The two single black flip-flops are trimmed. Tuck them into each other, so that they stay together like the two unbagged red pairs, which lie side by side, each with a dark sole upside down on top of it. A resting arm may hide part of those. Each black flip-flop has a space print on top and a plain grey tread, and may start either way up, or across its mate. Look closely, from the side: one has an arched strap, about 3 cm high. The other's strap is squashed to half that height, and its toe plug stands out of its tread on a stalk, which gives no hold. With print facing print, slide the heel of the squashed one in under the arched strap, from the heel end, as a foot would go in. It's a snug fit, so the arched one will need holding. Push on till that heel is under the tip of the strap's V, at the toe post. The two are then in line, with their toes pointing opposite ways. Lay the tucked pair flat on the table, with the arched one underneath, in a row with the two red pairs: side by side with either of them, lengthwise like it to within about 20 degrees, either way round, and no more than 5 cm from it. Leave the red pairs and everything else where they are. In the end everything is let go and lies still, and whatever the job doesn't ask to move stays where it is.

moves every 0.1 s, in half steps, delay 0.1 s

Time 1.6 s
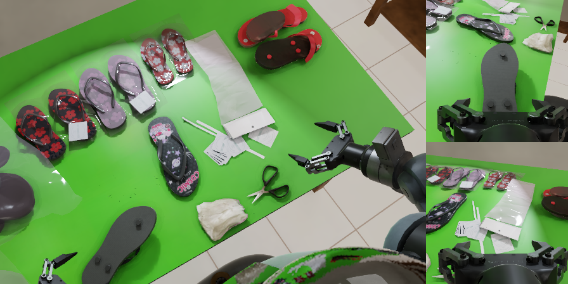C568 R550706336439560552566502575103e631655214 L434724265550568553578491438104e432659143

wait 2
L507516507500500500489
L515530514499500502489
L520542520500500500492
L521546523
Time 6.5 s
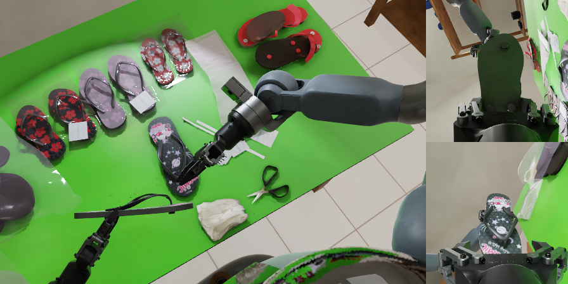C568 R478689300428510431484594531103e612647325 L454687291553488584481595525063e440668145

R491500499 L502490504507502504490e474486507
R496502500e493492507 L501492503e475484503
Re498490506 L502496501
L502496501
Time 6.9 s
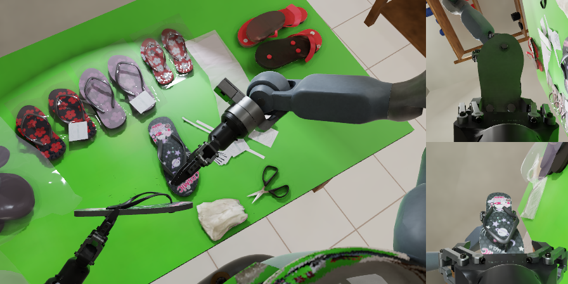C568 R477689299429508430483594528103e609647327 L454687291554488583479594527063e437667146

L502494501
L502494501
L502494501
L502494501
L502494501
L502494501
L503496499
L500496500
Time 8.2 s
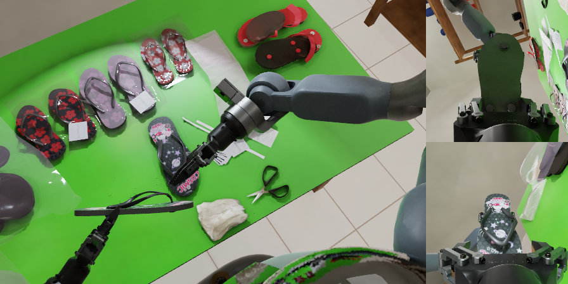C568 R474690297428507431482594529103e608648328 L454686292554487583479594528063e437667146

R473508442e475502513
R481504459e476488518
R490502472
R494500487499498502460
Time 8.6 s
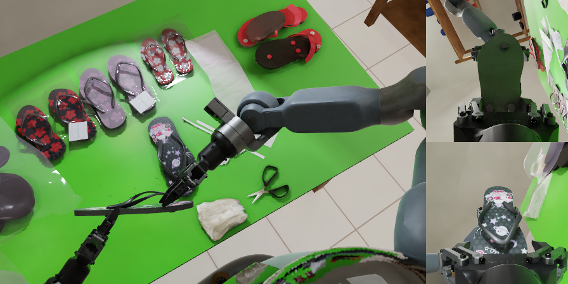C568 R470691289428507431482594528103e605648329 L454686292554487583479594528063e437667146

R497498491499498502460
R499502494500498500460
R499502494500498500460
R499502494500500500460
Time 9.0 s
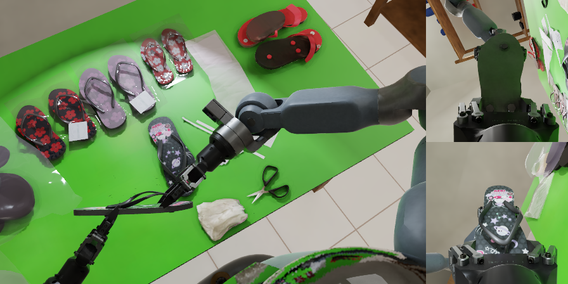C568 R470691288429506430481594527084e604648329 L454686292554487583479594528063e437667146

R499502494500500500460
R499500494
R499500494
R499502494
R500502496
R500500496
R499500494
R499500494
R499502494
R499502494
R499500494
R499500494
R499500494
R499500494
R499502494 L501500498500500500526
R500500496 L501500498500500500526
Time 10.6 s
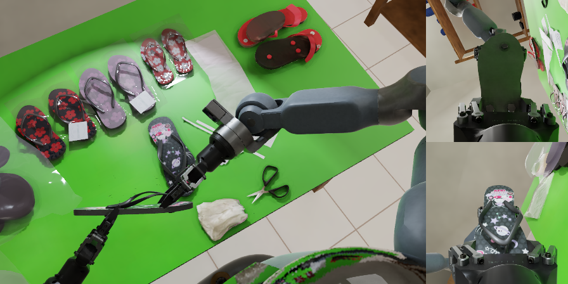C568 R470691288429506430481594527084e604648329 L454686291554487583479594528064e436667146

R500500496 L499502497500500500522e472476499
R500500496e489478517 L492504497500498500507e464468501
Re487472520 L483510470
L478518445
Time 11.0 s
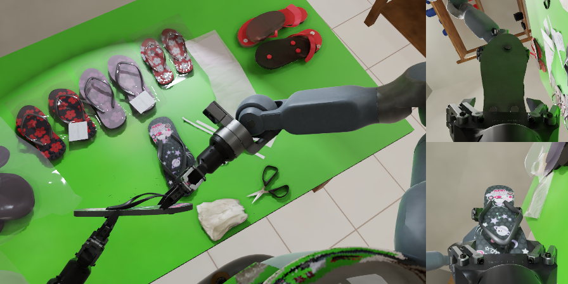C568 R470692288429506430481594527084e603646331 L455685289554485583481594530088e433661144

R492510505513498501490 L466526428494494494500
R486522507527496503490 L457526420491490487500e490428460
R478530512536496507490 L457522437486484477500e494434465
R476536515541496507490e478482516 L461514458482480469500
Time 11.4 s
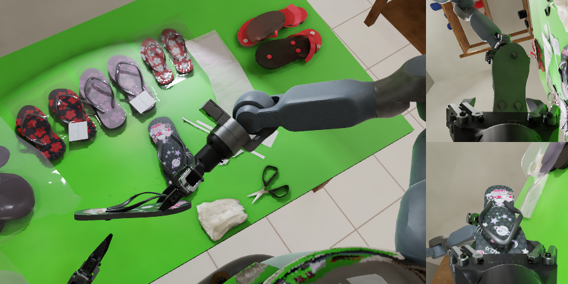C568 R468697289430517431479588543084e601644333 L447689274547483587490597524088e432650137

R476536515542496505490e476480518 L469508471482480465516
R476536515544494505490 L473502480482480465516
R476536511543494507490 L473502483482480465511
R475536510542494508490 L475498484484482466500e499452483
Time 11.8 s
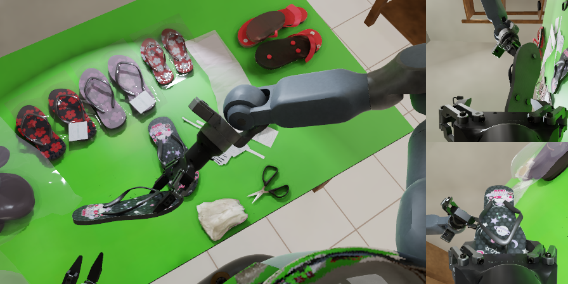C568 R464705294431534437475571566084e597641335 L442689270530484594511599513102e434642132

R476538508542494505490 L475500484484482466500e491448487
R476536508542496505490 L476500485482482465500
R476534508543496507490 L479500484482480465500
R477536506542494505490 L479498484484482466500
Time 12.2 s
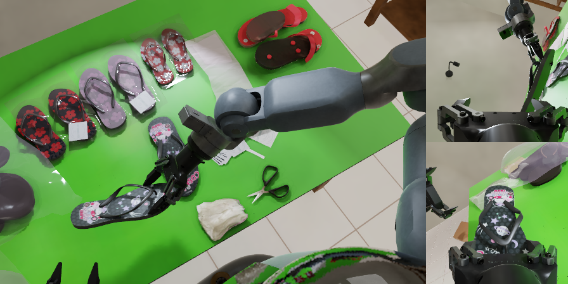C568 R458716298430552451470541586084e593641337 L435689266510491599540592504103e435632128

R475534505541492507490e483516501 L481498485486484470500
R476536508543494507490e482520498 L484498487487486472500
R477550506542496505490 L488498492491490480500e495466497
R476560504539494506490 L493498496493494488500e492476502
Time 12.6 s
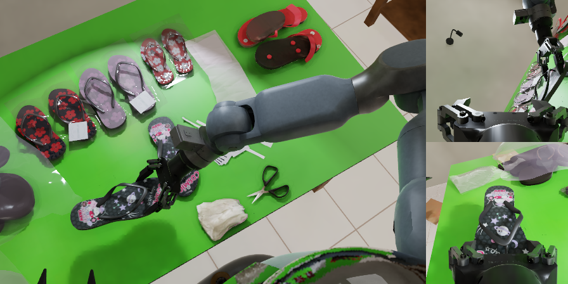C568 R453724302429563468466509594084e590643337 L431689263498499600558582502103e436624126

R488566497522496502490 L494500498496496495500
R496564495507498500490
R499548502e494530487
R501530503e500524488
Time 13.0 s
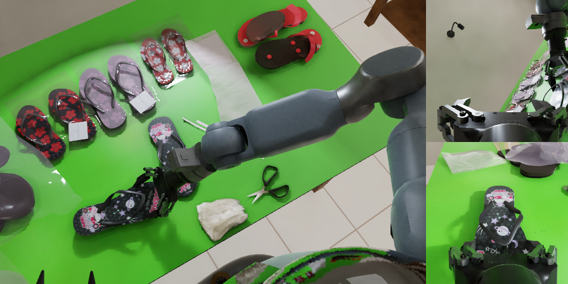C568 R451735302429565473464499593084e585647337 L431688263496501600560580502103e436622126

R497510501
Le492496505
Le492496505
hold
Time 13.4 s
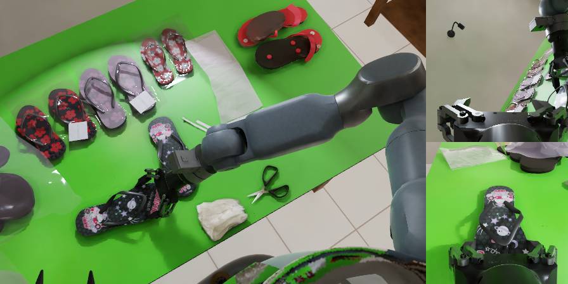C568 R451738302429565473464499593084e585650335 L431688263496500600560580502103e435622126

hold
hold
hold
R500500500500500500520
R502500501500500500520
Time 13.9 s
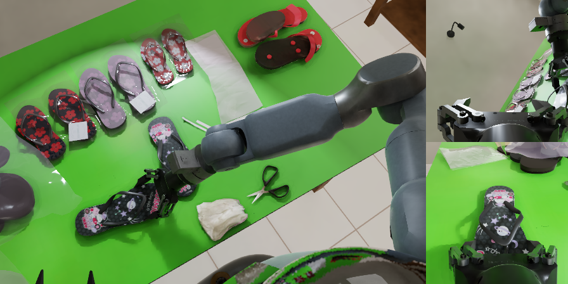C568 R451738302429565473464499593086e585650335 L431688263496501600560580502103e435621127

R504498500500500500516
R504496500500500500506
R517470506
R528442511
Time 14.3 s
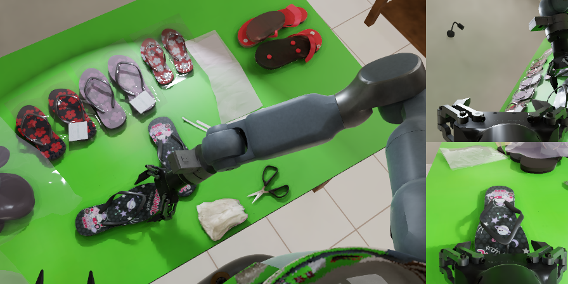C568 R453736302429565473464499593102e588648335 L431688263496501600560580502103e435621127

R535420520499512497500
R541414522497524493500
R535432516494532491500e555486485
R526454515493540488500e535500487
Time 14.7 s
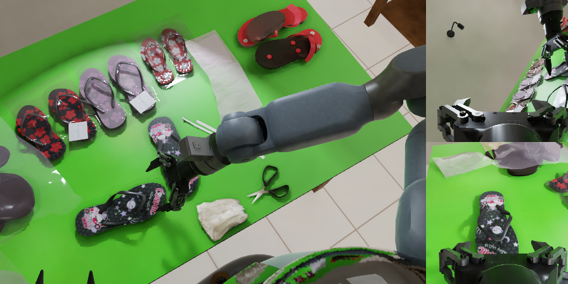C568 R460723308429568482477502597102e597643335 L431689263496501600560580502103e435621127

R523474508493542486500
R522478510493540486500
R520484510493542486500
R518488509493542486500e477506506
